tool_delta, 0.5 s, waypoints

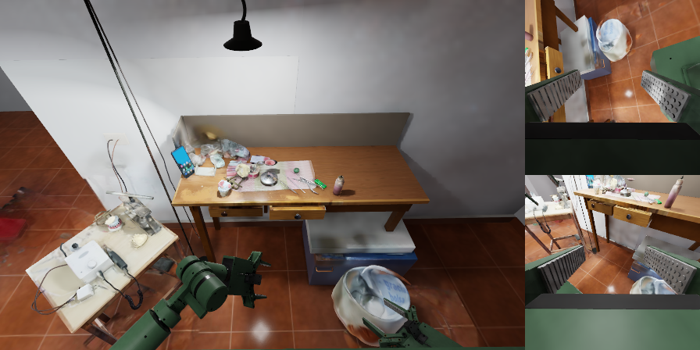R 328 829 253, -48 50 72, 83 0 56, 85. L 2 815 339, 50 83 27, -16 39 -91, 85. Base. Camera 903, -1 70 71, 100 1 0

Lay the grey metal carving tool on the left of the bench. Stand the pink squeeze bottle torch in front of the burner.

R500500500 L500500500500500500500 B524500498
